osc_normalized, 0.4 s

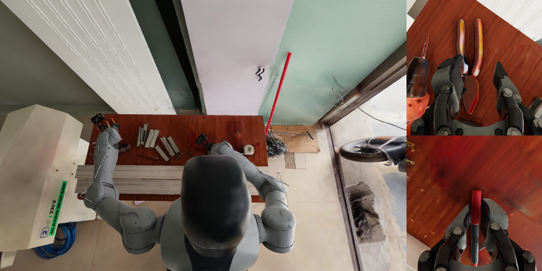R 424 -6 17, 31 29 -91, 69 -73 0, 13. L 562 608 89, 60 36 -72, 56 -83 6, 40. Camera 70 7 1237, 35 2 -94, 0 -100 -2

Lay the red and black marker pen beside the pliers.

[-0.002, 0.056, 0.084, 0.000, 0.000, 0.000, 1.00, -0.069, -0.456, 0.087, -0.420, -0.131, -0.140, 0.41]
